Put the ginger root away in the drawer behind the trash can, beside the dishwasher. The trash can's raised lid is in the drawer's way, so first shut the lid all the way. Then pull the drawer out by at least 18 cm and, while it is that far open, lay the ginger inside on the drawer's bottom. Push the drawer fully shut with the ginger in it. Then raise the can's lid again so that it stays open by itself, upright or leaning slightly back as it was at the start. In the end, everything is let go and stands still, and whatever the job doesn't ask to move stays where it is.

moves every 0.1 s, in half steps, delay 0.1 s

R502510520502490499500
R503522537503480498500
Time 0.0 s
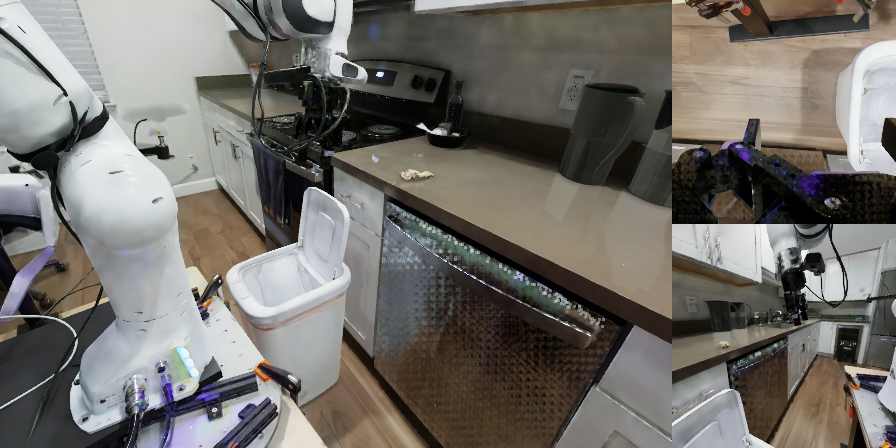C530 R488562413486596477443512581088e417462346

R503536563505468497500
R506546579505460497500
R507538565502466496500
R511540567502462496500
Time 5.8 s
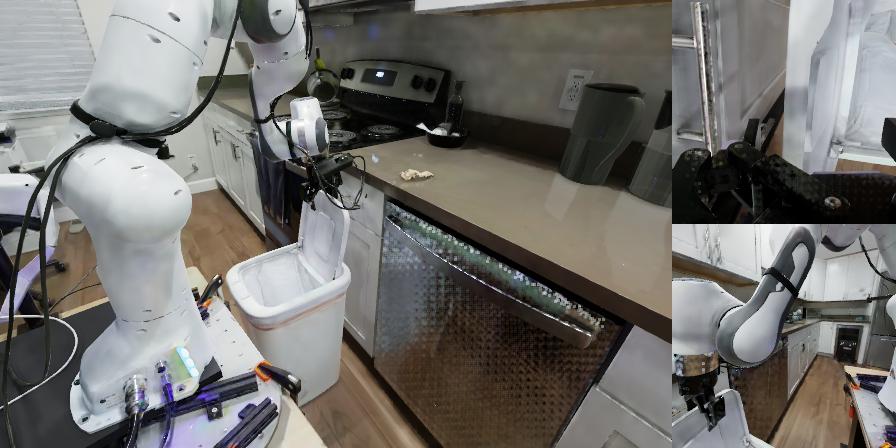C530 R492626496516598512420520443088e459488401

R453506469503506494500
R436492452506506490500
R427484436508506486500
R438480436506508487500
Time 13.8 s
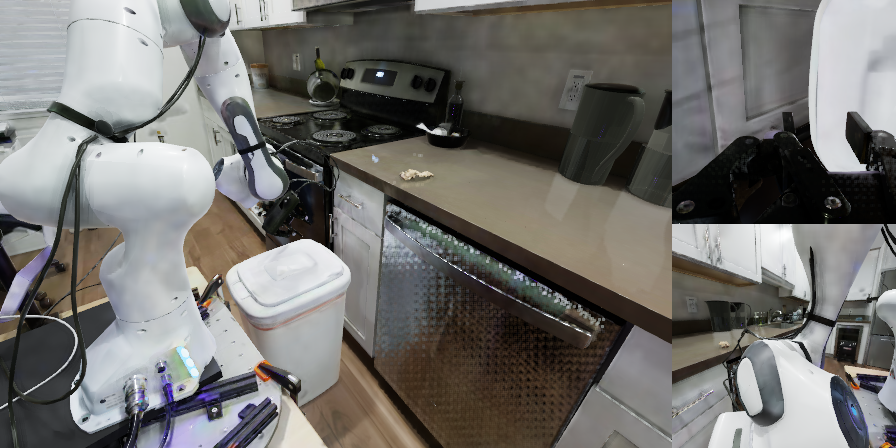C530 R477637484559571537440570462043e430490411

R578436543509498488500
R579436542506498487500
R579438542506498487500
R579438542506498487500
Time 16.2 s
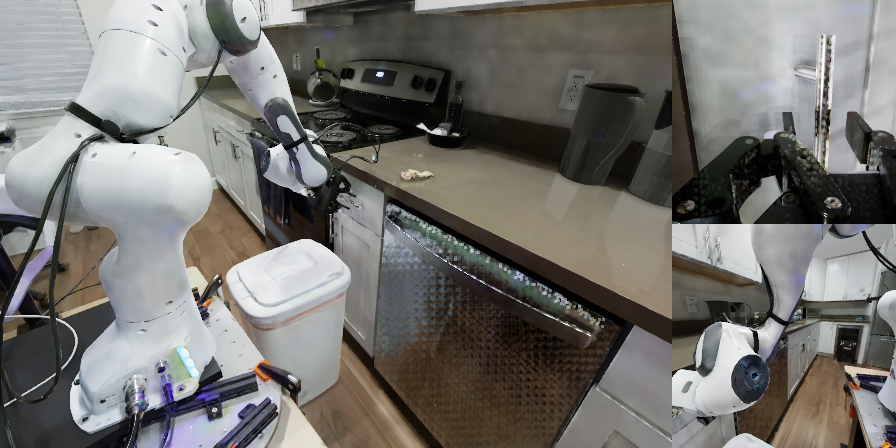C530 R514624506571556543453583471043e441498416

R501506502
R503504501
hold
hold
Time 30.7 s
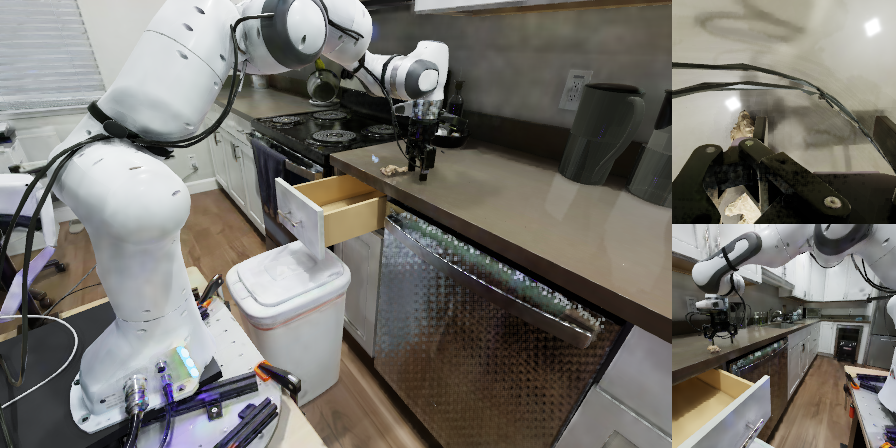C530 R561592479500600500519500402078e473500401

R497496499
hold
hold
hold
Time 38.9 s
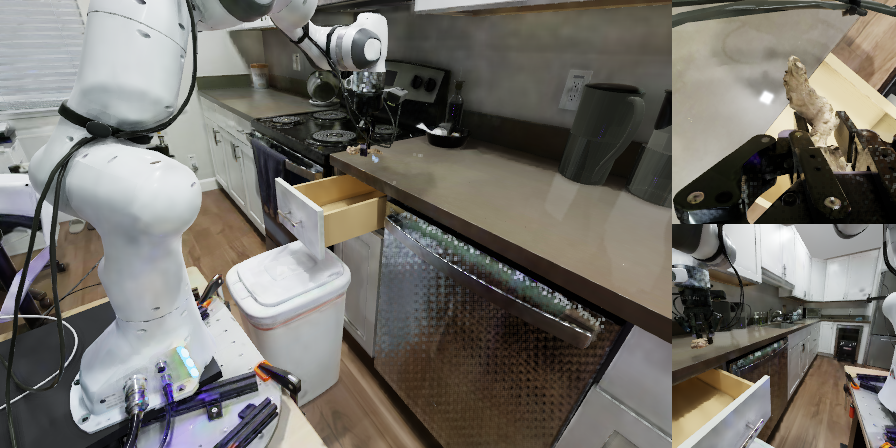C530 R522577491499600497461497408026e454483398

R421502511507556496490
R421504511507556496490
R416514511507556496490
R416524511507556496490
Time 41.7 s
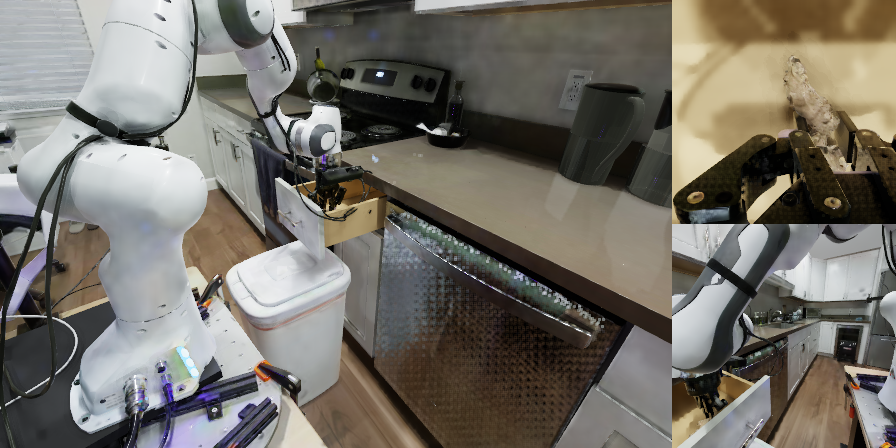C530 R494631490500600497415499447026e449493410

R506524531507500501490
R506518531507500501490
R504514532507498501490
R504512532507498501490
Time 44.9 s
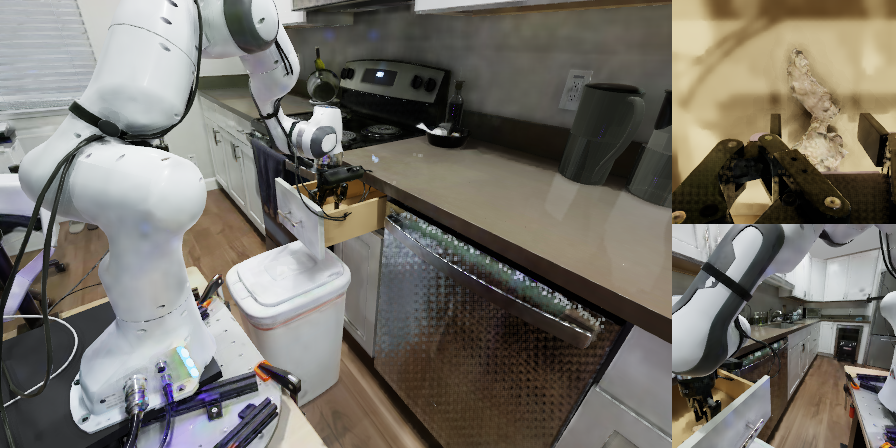C530 R495630495500600502415502447063e450493410

R498344485494500501520
R498338480493500499511
R497340479494500497500
R473364460499500489500
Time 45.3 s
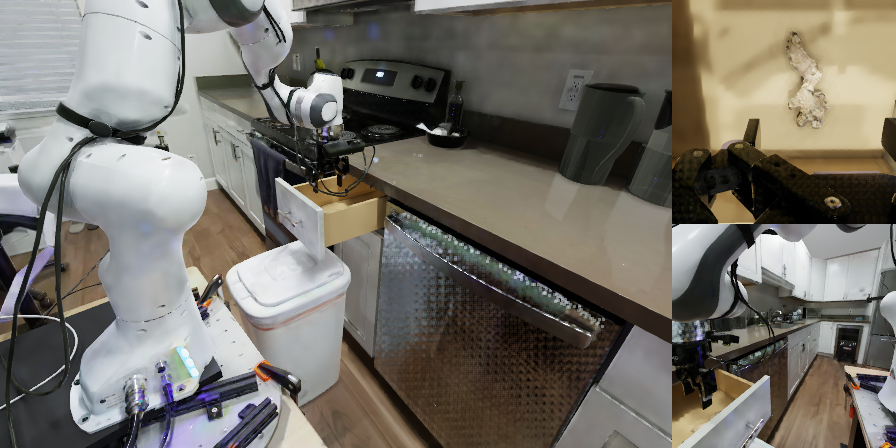C530 R494608496499600503415501447088e446483402

R447386443503502480500
R426436427506504474500
R415474424509504472500
R415502424514504471500
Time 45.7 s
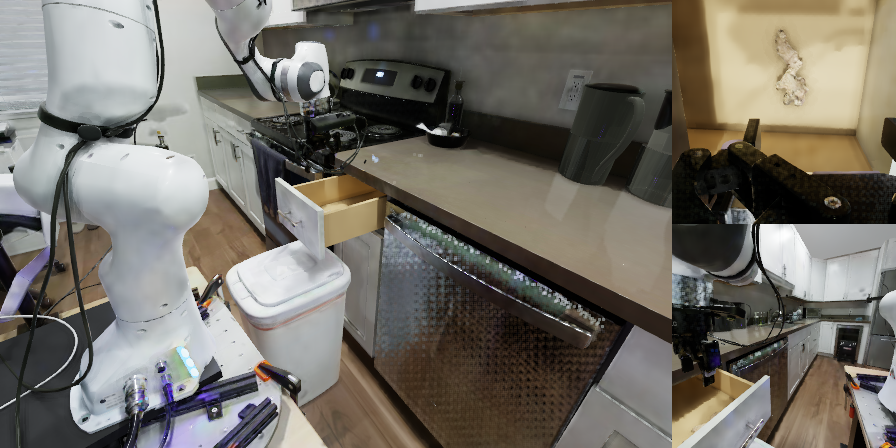C530 R487591492507600506417509446087e440473390

R443510440510504478500
R448512445513506479500
R450508448514506476500
R446508450516506475500
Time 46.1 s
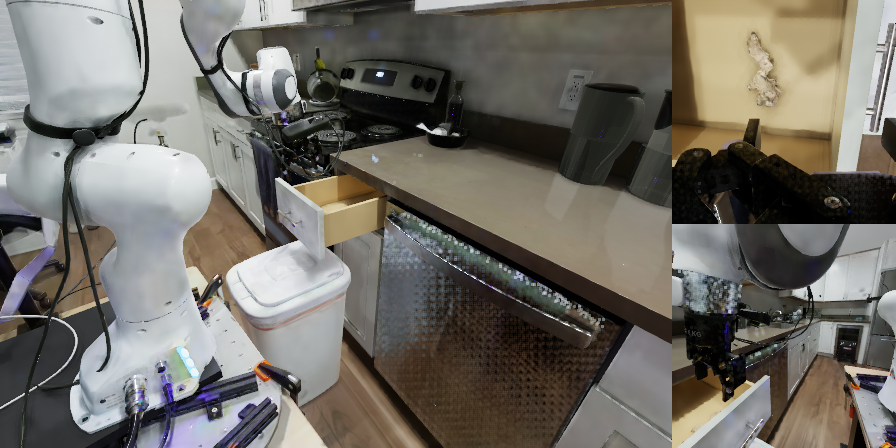C530 R476593483518598512418522446087e435468380

R433508446517504474500
R428508447518504476500
R446502457517506481500
R447504459517506481500
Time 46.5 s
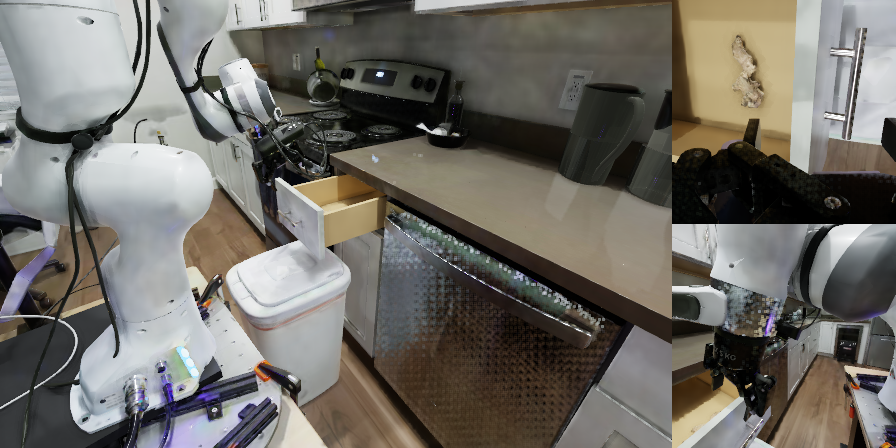C530 R465597476531593519422536448087e432465373

R449506462518506478500
R459504473517504481500
R457520474515504482500
R462534478515504482500
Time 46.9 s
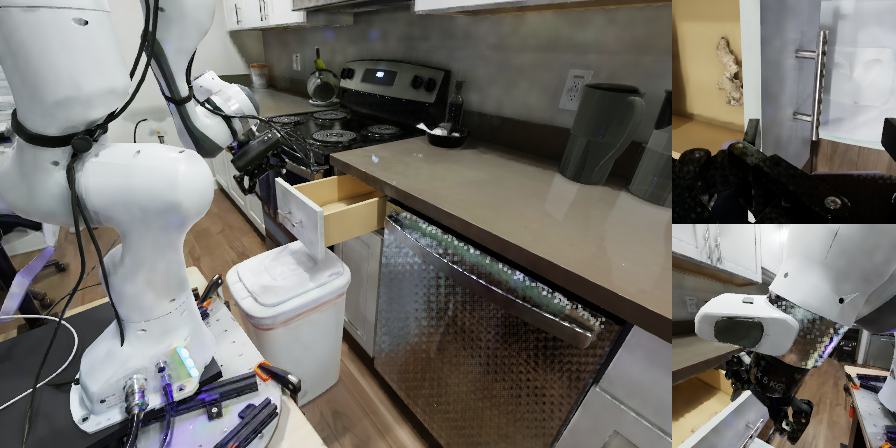C530 R456600469538589524426545451087e431464369

R470536485513506483500
R485556495510506485500
R499572507508506486500
R509586516506506487500
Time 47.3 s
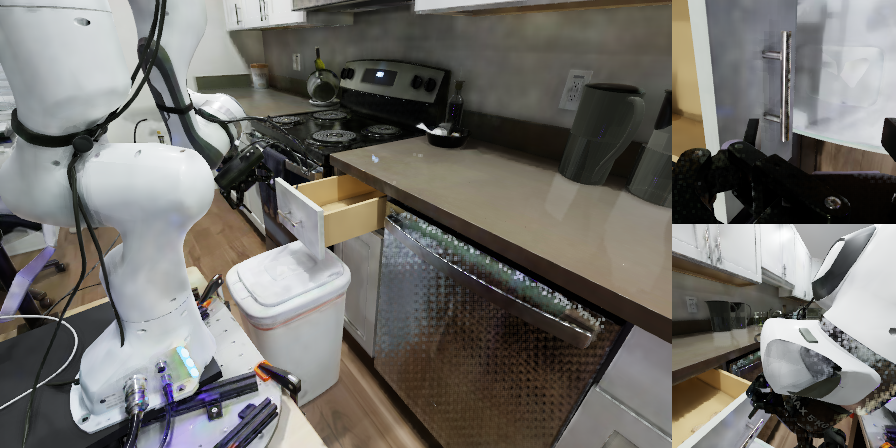C530 R448607463543586529428552453087e429465373

R514596524506506490500
R517602534504506491500
R517602541505504493500
R519606545505504493500e511568625
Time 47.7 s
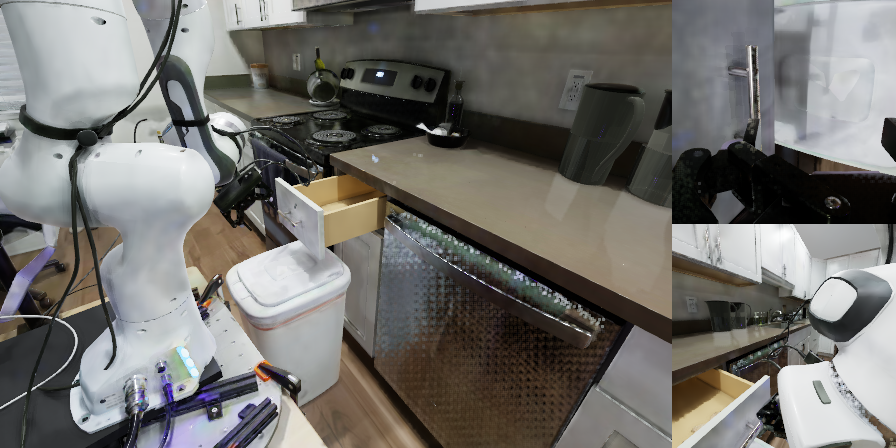C530 R449619460545585528429553454087e429469383

R520608546506502494500e514574621
R520590546506502494500
R532568553507502496500
R545546559507502496500
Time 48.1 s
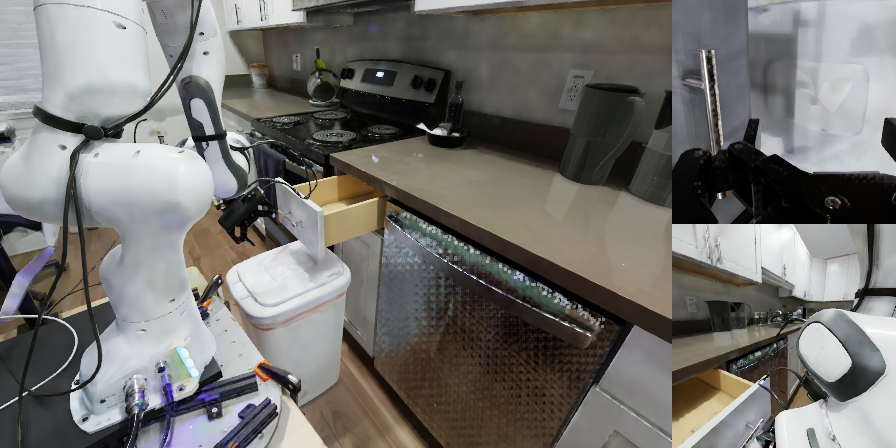C530 R449634461545585527429553453087e430476396

R549526562509502495500
R550514559507502496500
R547510554508502498500
R546508552506502499500
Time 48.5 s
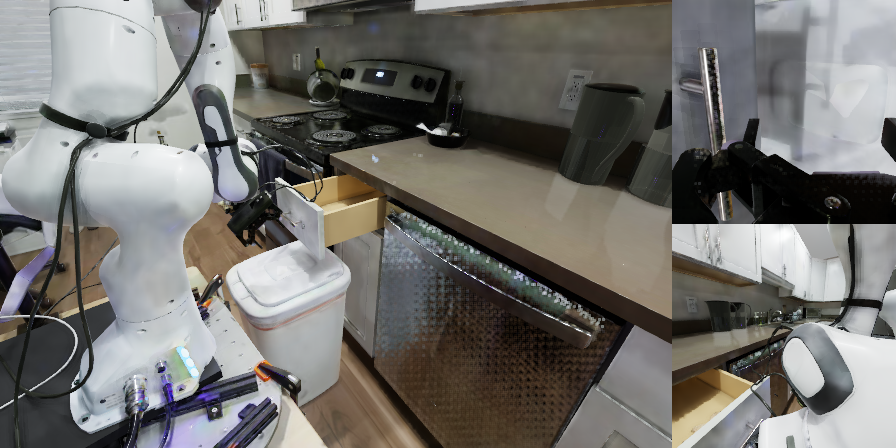C530 R454636465546584528429554454087e432479400

R550510552
R558510554
R583506568
R604502581504498495500
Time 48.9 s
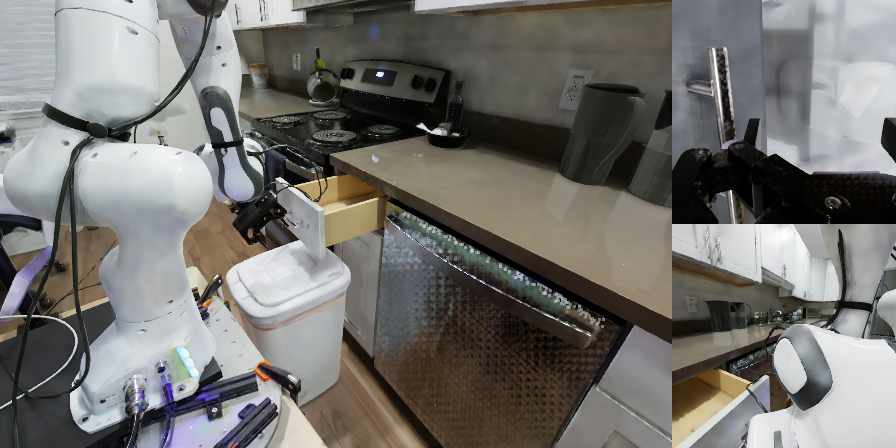C530 R456637467546585528428553456087e434481402

R608500584506498494500
R618500589505498493500
R620500590505496493500
R614498587503496494500
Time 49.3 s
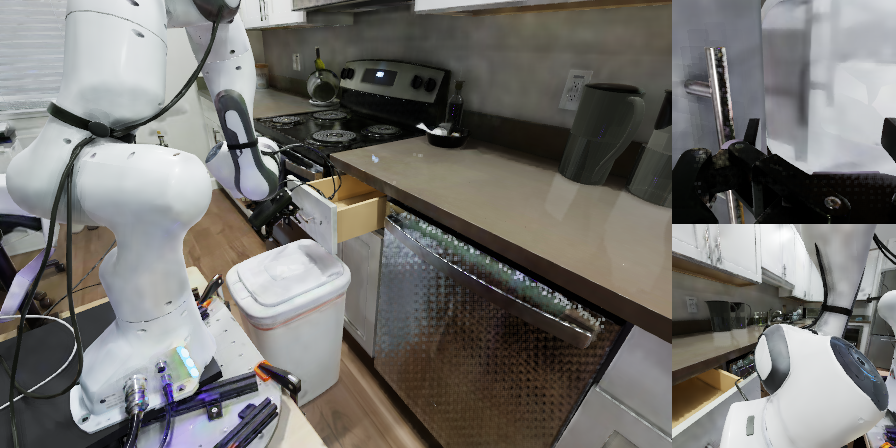C530 R466637474546585528428553456087e437483404

R617498588504498495500
R618498589504498495500e552546530
R614498587504498495500e551544529
R617498588504498495500
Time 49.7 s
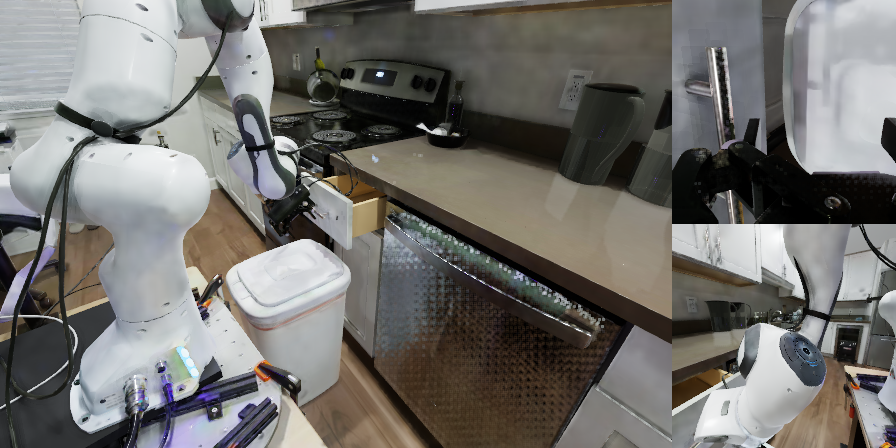C530 R479637482545585528428553455087e443488407

R618498589504500495500
R611498586506500494500
R611498586505498493500
R607498582505498493500
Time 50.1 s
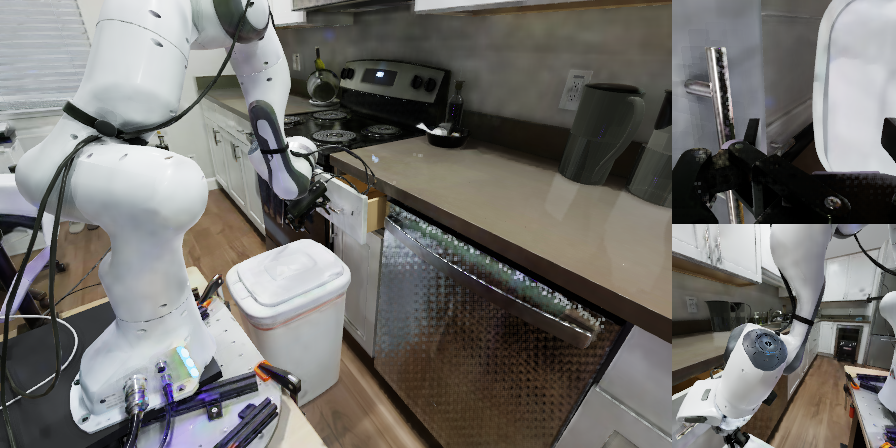C530 R489637488545585528428553456087e447491409

R589498571503498494500
R579498566504498495500
R571498561504498495500
R566500555504498495500
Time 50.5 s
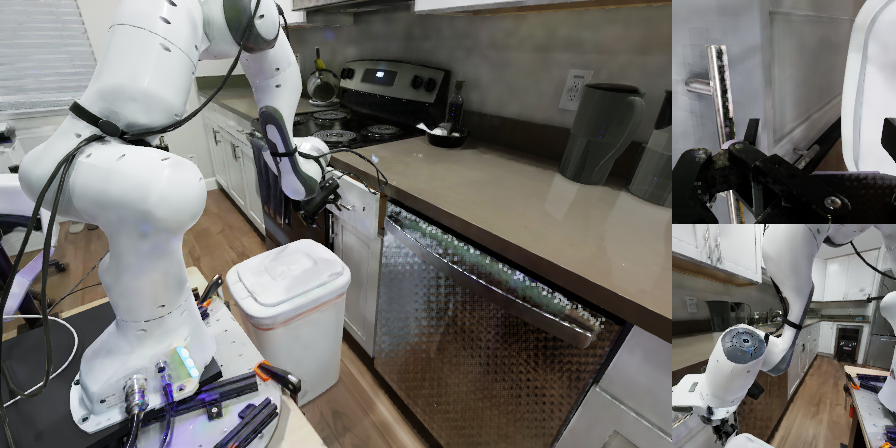C530 R498637494546584528428554456087e451495411

R564500551504498495500
R557500548504498495500
R550500543504498495500
R547500542504498495500
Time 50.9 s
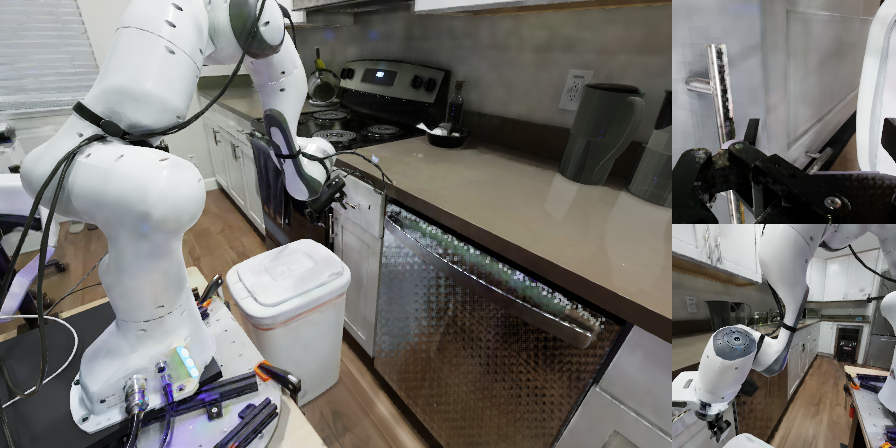C530 R502637497546584528428554456087e453497412

R546500540502498496500
R547500542
R549500541504498495500
R545500539504498495500
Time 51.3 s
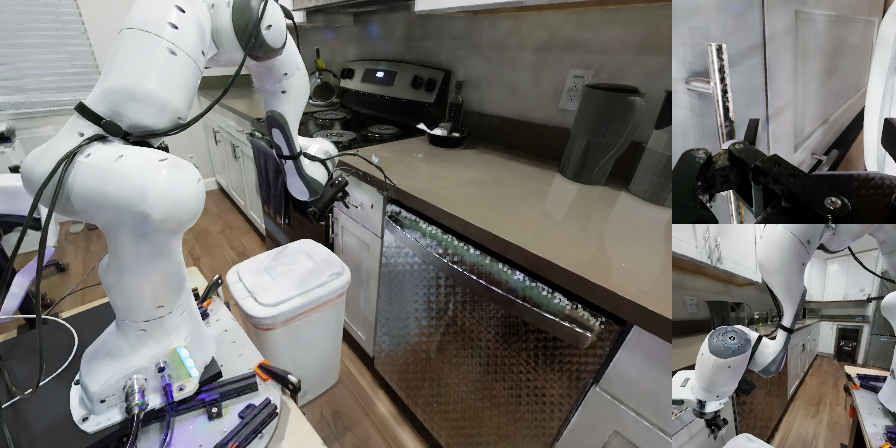C530 R504637498546584528428554456087e454498412

R540500537504498495500
R539498536504498495500
R540498535504498495500
R540498535504498495500
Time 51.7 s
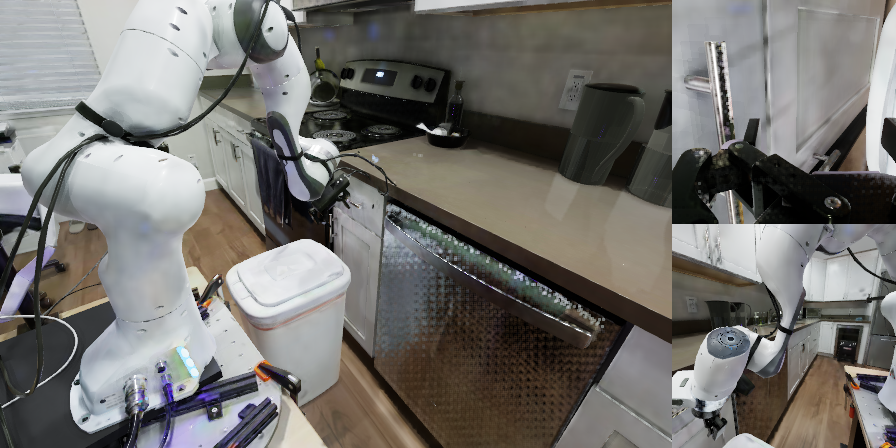C530 R505637499546584528428554456087e454499413

R539498533504498495500
R538496534504500495500
R537492532504500495500
R536488530504500495500
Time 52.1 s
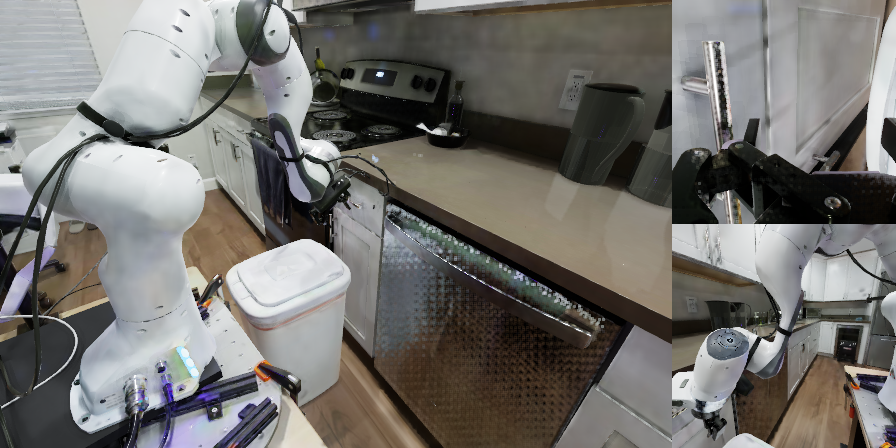C530 R505638499545585528428553455087e455500413

R536488530504500495500
R536488530506500494500
R511490515506500494500
R486492499506500494500
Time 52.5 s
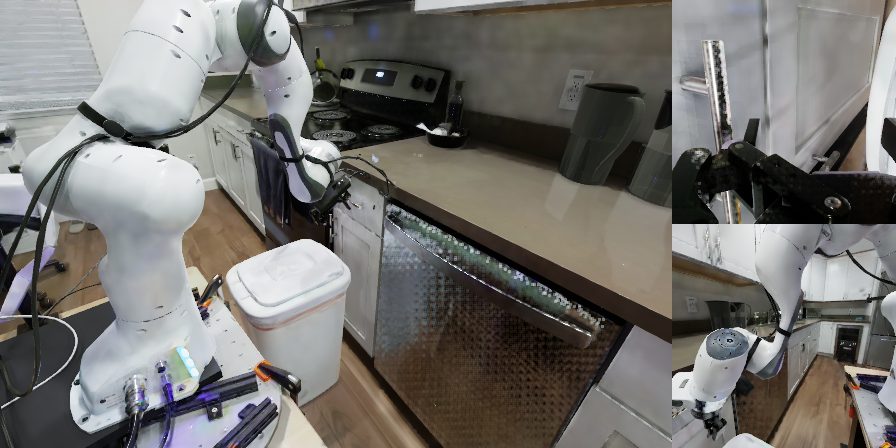C530 R505638499545585528428553455087e455500413

R461496483506500494500
R437500467
R422500452
R422502443501504497500
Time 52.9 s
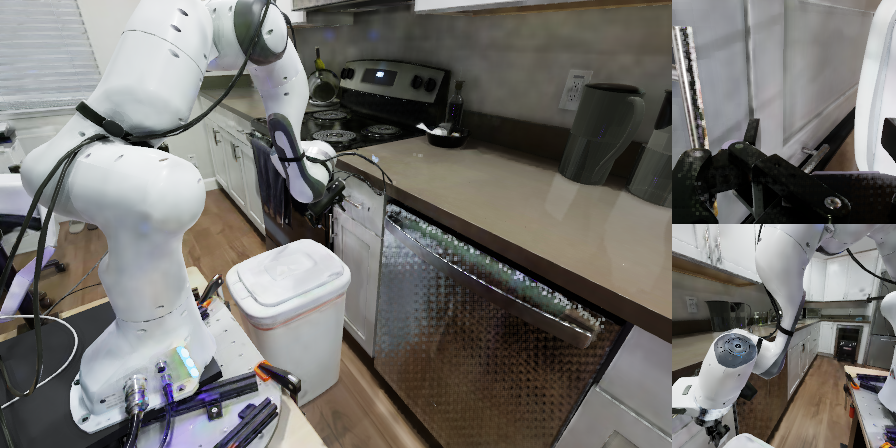C530 R499640498545584530429554454087e453499413

R427500440500504496500
R431502440501504495500
R431504440501504495500
R431508443501504495500
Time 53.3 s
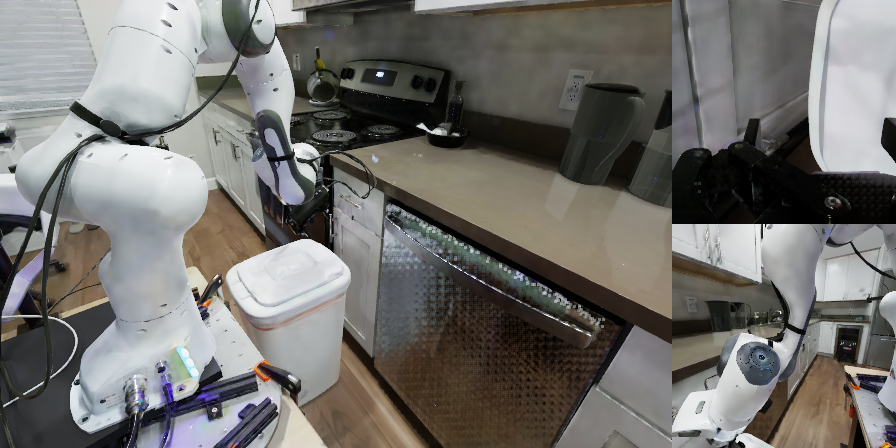C530 R485644489543586529429552453087e447496413

R430510446501504495500
R429512448502504496500
R430512450
R431512452502502496500
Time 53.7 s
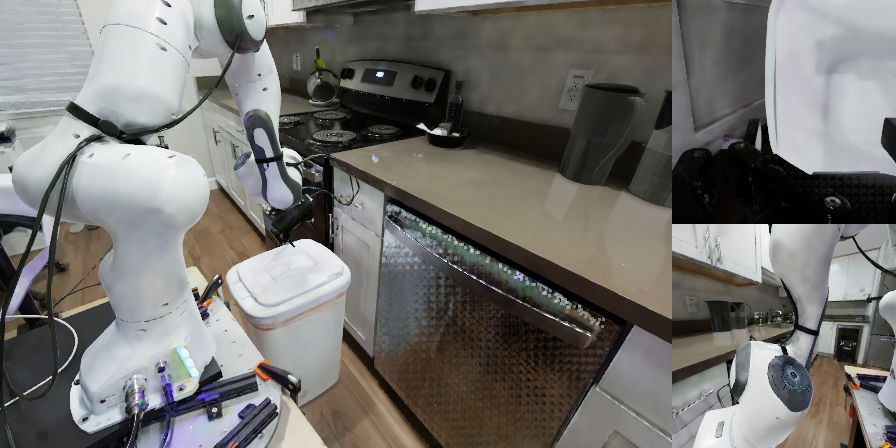C530 R474648482542587528428550452087e444494413

R432512454
R432512454504502495500e483486494
R431512456505502497500e483488494
R431512456
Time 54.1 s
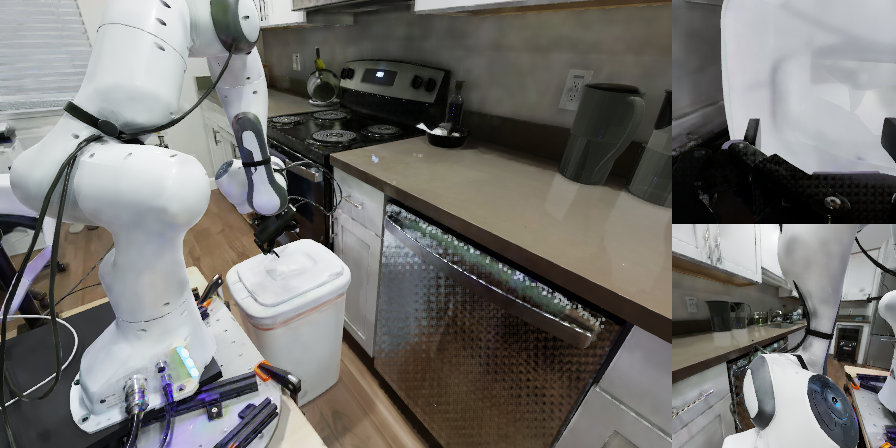C530 R460653473540588526427548450087e440494414

R434512457505500497500
R434512457
R433514460505500497500
R439514466505500497500
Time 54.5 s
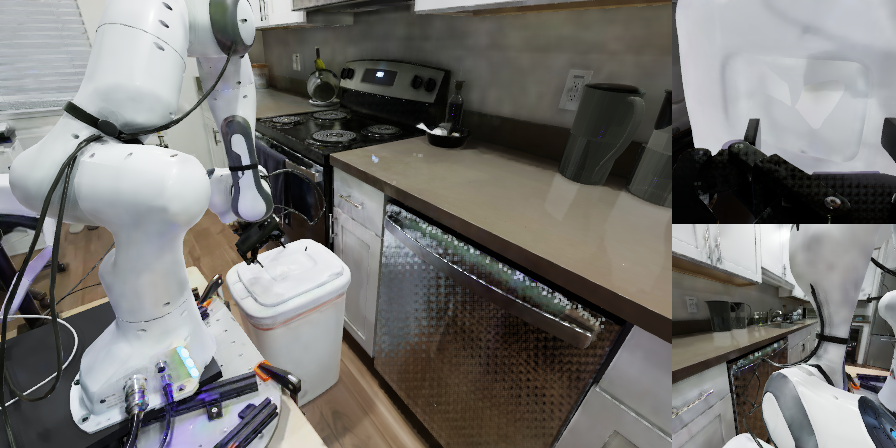C530 R450657466539589525427546449087e438494414

R450512473505500497500
R461510481507502496500
R474510487507502496500
R480510493507502496500
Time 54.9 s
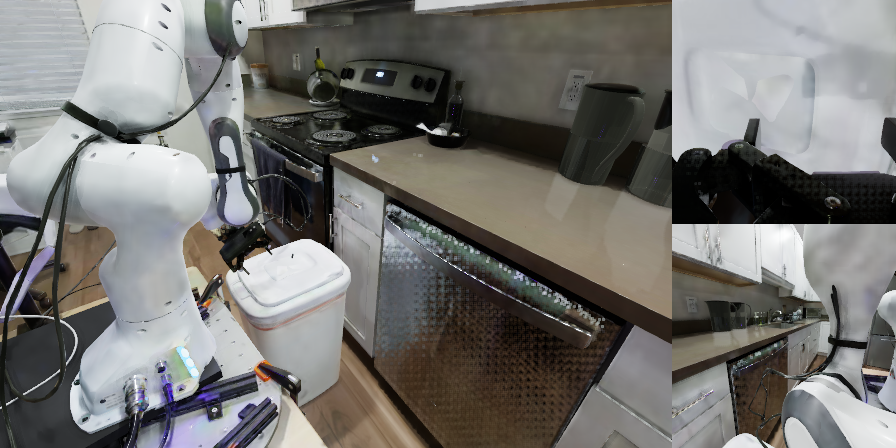C530 R440659460538589524427545448087e435494415

R484510496507502496500
R487510498507502496500
R487508498507502496500
R488508500507502496500
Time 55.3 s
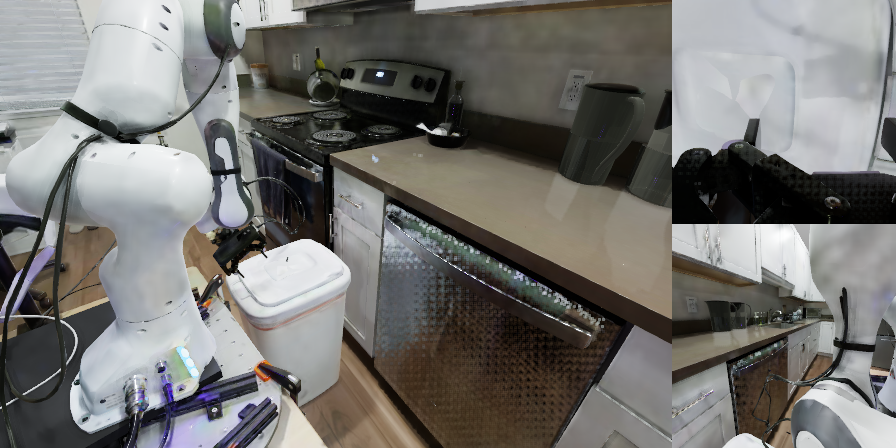C530 R437660458537590524427544448087e433495415

R488508500507502496500e499508505
R488508500507502496500e499508505
R492506502508502498500
R499504505508502498500
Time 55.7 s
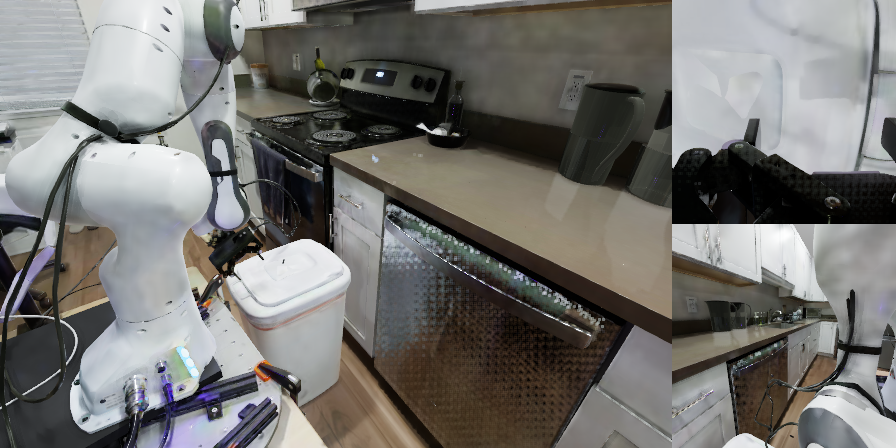C530 R434661457537589524427545448087e433495416

R507502508508502498500
R508502509507502496500
R508502509507502496500
R508502509505502497500
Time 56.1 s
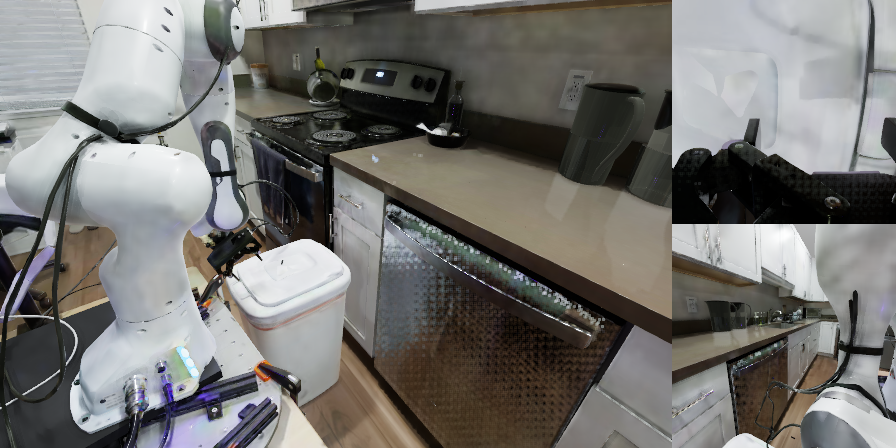C530 R434661457538589525427545448087e433495416

R504502507506502499500
R503502505
R502502503
hold
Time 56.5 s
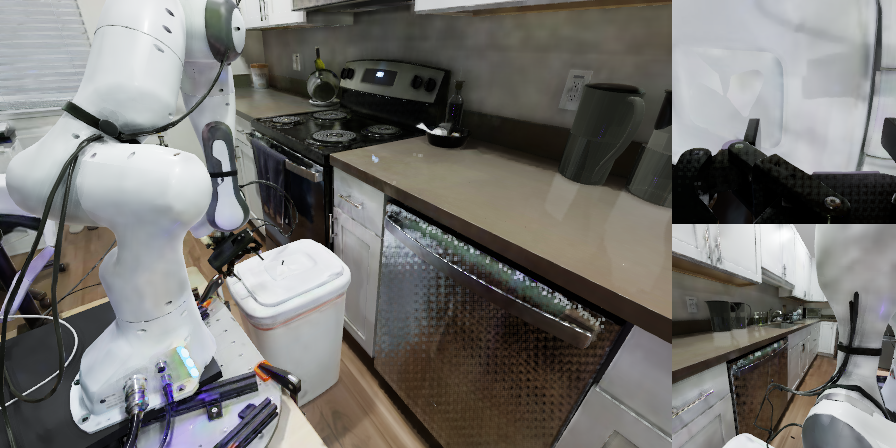C530 R435661457539588527427547450087e433495416

hold
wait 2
R506520506
R510540510
R516560512
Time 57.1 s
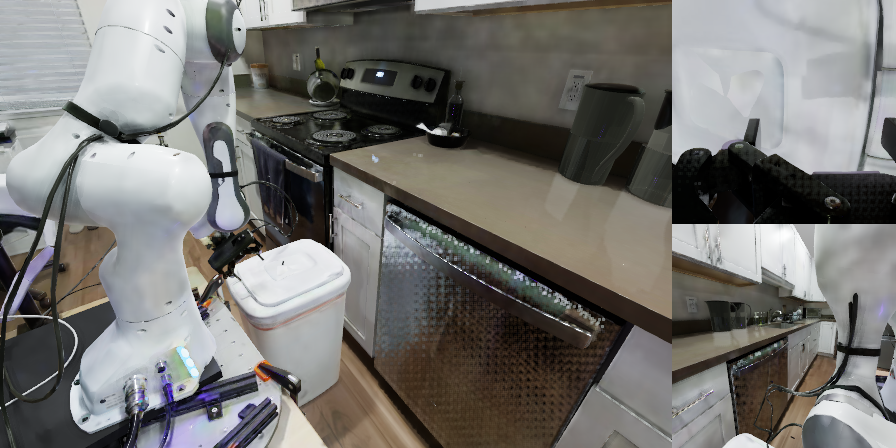C530 R435662458539588527427547450087e433497417

R519572512
R516570512
R512562509
R510552510
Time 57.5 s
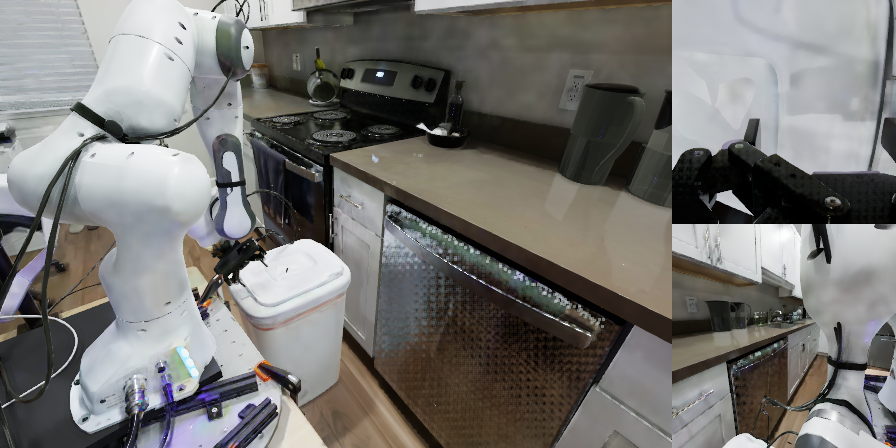C530 R437671459539588527427547450087e436504421

R510542510
R513534511
R516528512
R518526511
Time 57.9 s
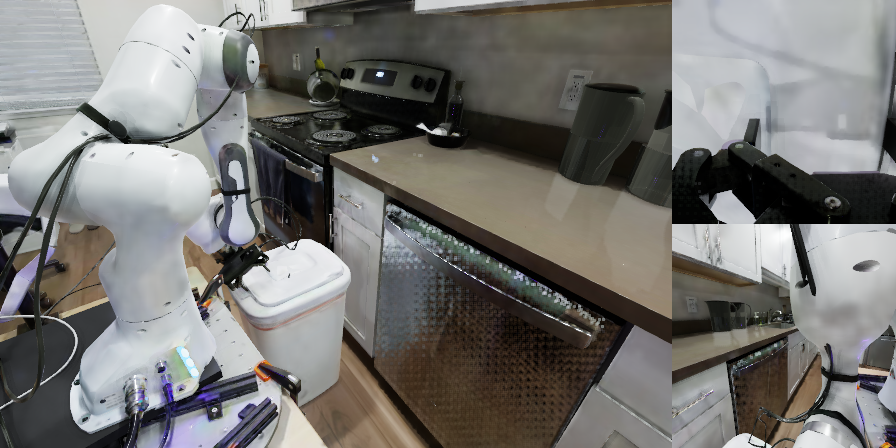C530 R438675460539588528427548450087e437508423

R520528507
R518516503497500499500
R514504501498500497500
R510486501501500493500
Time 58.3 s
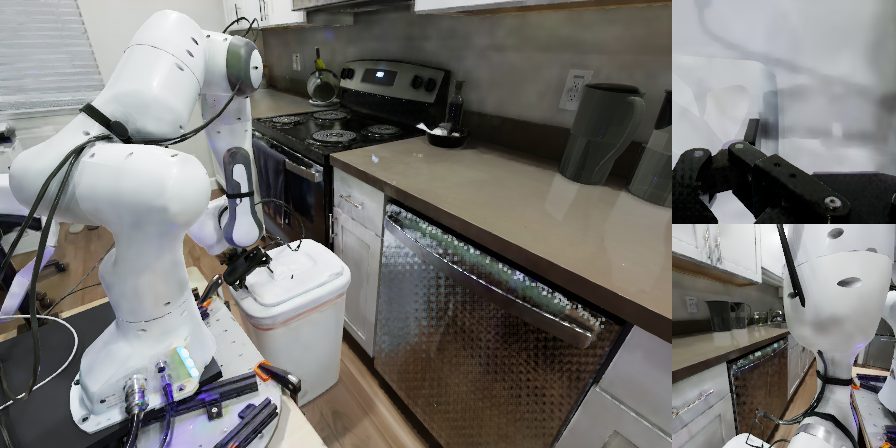C530 R440677462539588528427548451087e438511424

R508472502504498491500
R507460501505498488500
R503448498506500487500
R506432499509500483500
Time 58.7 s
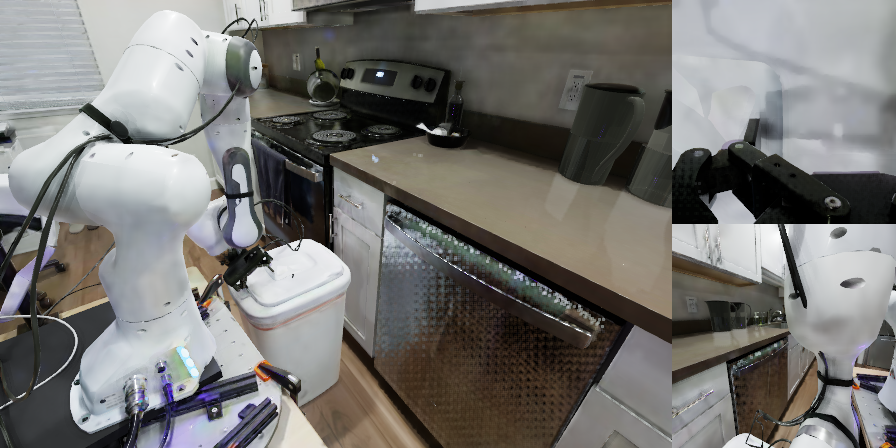C530 R441677462541586529429550451087e437510424

R509420500511500482500
R512408500511502480500e469428465
R513400502513502479500
R519388505513502479500
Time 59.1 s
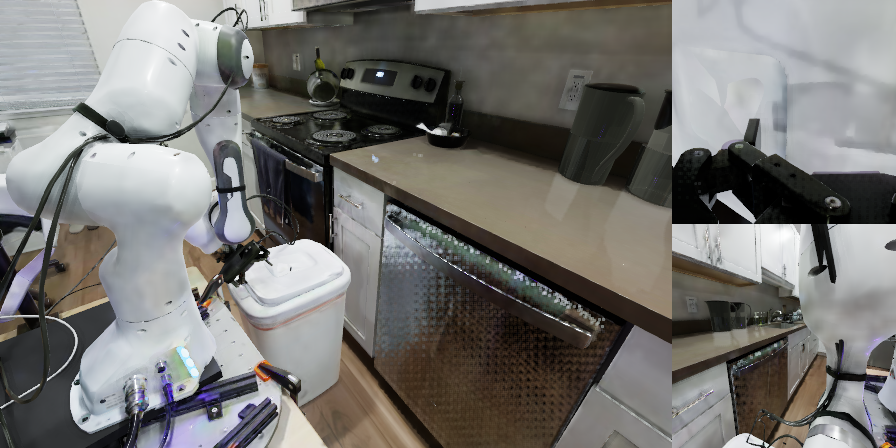C530 R441670463547582534433557454087e434505422

R525378507513502479500
R536368511510502481500
R544360516507502484500
R560356524501500490500
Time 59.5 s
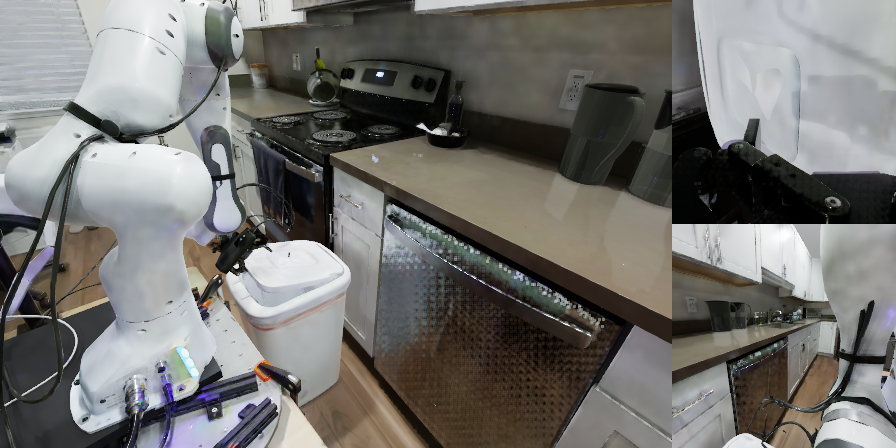C530 R443657466553576538437565458087e431496416

R574354529497500495500
R590358536492500502500
R599364540488500507500
R607376547490500506500
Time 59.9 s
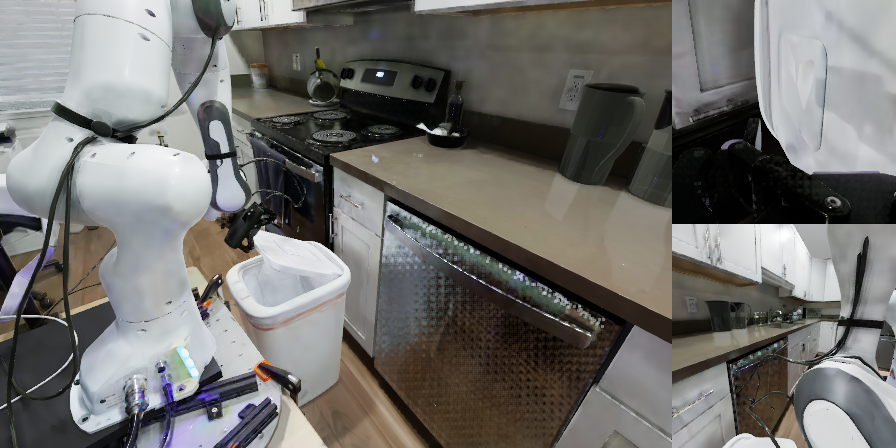C530 R452639473555573540439568460087e433485407

R608386556491498505500
R594410557495498503500
R581432553497498502500
R571448552497496499500
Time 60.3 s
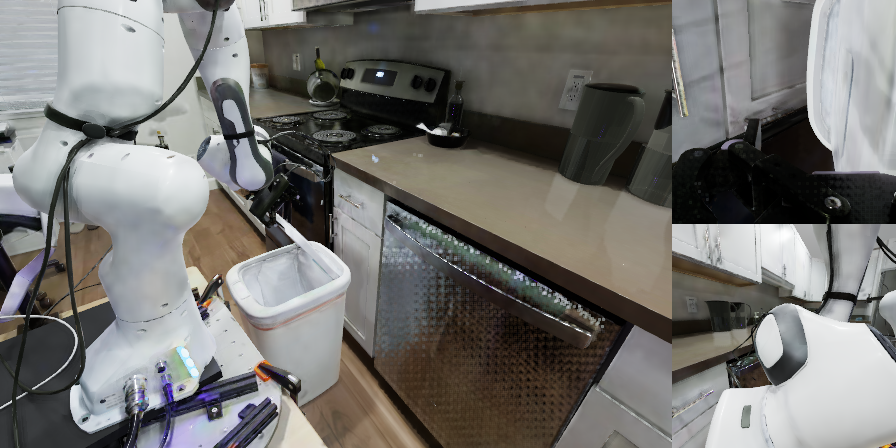C530 R470624481555574538438567459087e438478398

R544466537
R546472540498496501500
R554476545500496500500
R555480547
